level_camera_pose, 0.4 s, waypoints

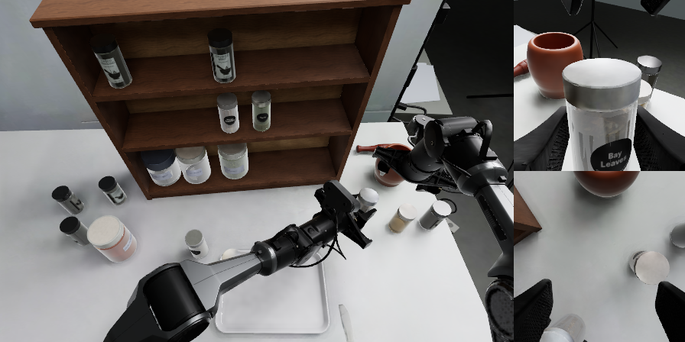R 312 567 385, 9 94 32, 87 8 -49, 74. L 234 631 348, 84 25 49, 52 -7 -85, 42. Camera 778, -2 81 58, 100 2 0
R578642346509594532587508451074 L558658337584525549552493415042

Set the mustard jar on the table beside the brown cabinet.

R589659342505598519577509437074 L542635349572531562566497425000
